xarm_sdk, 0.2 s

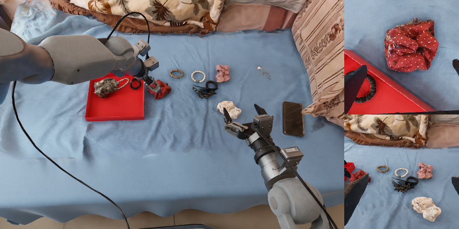R 417 -222 254, 95 12 -29, 12 -99 0, 100. L 639 53 63, 24 -29 -93, -77 -64 1, 100. Camera 104 29 820, 46 -6 -89, -5 -100 4
right.set_servo_cartesian([416.6, -221.7, 254.3, -179.4, -73.2, 6.5])
right.set_gripper_position(850)
left.set_servo_cartesian([638.6, 52.9, 63.3, 179.6, -22.1, -50.3])
left.set_gripper_position(847)

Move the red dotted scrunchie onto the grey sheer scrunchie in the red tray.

left.set_servo_cartesian([639.7, 46.8, 61.4, 179.8, -22.1, -50.4])
left.set_gripper_position(850)
